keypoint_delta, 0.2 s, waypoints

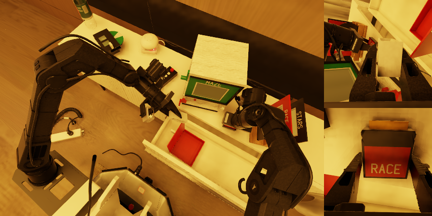R 299 632 186, 8 98 18, 94 -1 -35, 56. L 55 528 187, 73 40 -55, -51 86 -5, 22. Camera 919, 0 92 38, 100 0 0

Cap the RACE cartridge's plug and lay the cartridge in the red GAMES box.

R494469491538501486460501515 L500499500512480502489518500
